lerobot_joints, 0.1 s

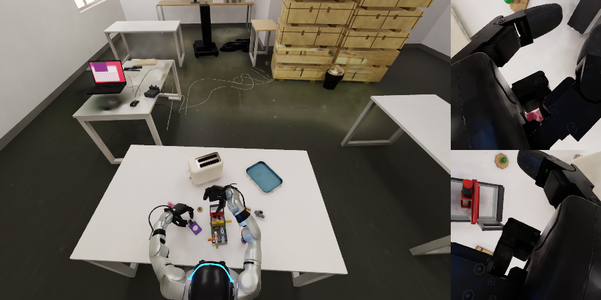R joints -73 -21 37 30 0 32 56, 335 40 223, -54 43 -73, 73 66 -16, 88, tips -3 31 132, -4 135 128, -40 44 61. L joints -36 43 -35 57 9 -42 -23, 331 176 26, -28 -41 -87, -82 57 0, 28, tips -3 -68 131, -3 -101 133, -41 -42 56. Camera -64 -54 1088, 67 3 -74, 4 -100 0
{"right_j1.pos": -73.4, "right_j2.pos": -21.1, "right_j3.pos": 37.1, "right_j4.pos": 29.9, "right_j5.pos": 0.0, "right_j6.pos": 32.2, "right_j7.pos": 55.9, "right_grip.pos": 94, "right_thumb_x.pos": -2.5, "right_thumb_y.pos": 30.5, "right_thumb_z.pos": 131.6, "right_index_x.pos": -4.5, "right_index_y.pos": 134.6, "right_index_z.pos": 127.6, "right_middle_x.pos": -40.1, "right_middle_y.pos": 44.5, "right_middle_z.pos": 60.9, "left_j1.pos": -35.8, "left_j2.pos": 42.5, "left_j3.pos": -35.0, "left_j4.pos": 56.6, "left_j5.pos": 9.4, "left_j6.pos": -42.2, "left_j7.pos": -23.1, "left_grip.pos": 30, "left_thumb_x.pos": -3.0, "left_thumb_y.pos": -67.6, "left_thumb_z.pos": 131.0, "left_index_x.pos": -2.9, "left_index_y.pos": -101.0, "left_index_z.pos": 132.9, "left_middle_x.pos": -40.8, "left_middle_y.pos": -41.9, "left_middle_z.pos": 55.8}

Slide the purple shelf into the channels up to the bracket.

{"right_j1.pos": -73.4, "right_j2.pos": -21.1, "right_j3.pos": 37.1, "right_j4.pos": 29.9, "right_j5.pos": 0.0, "right_j6.pos": 32.2, "right_j7.pos": 55.9, "right_grip.pos": 100, "right_thumb_x.pos": -2.5, "right_thumb_y.pos": 30.6, "right_thumb_z.pos": 131.6, "right_index_x.pos": -4.4, "right_index_y.pos": 134.1, "right_index_z.pos": 127.7, "right_middle_x.pos": -40.1, "right_middle_y.pos": 44.5, "right_middle_z.pos": 60.9, "left_j1.pos": -35.8, "left_j2.pos": 41.0, "left_j3.pos": -35.7, "left_j4.pos": 59.4, "left_j5.pos": 11.1, "left_j6.pos": -43.9, "left_j7.pos": -20.9, "left_grip.pos": 38, "left_thumb_x.pos": -2.9, "left_thumb_y.pos": -67.7, "left_thumb_z.pos": 131.0, "left_index_x.pos": -2.7, "left_index_y.pos": -100.5, "left_index_z.pos": 132.7, "left_middle_x.pos": -40.8, "left_middle_y.pos": -41.9, "left_middle_z.pos": 55.8}
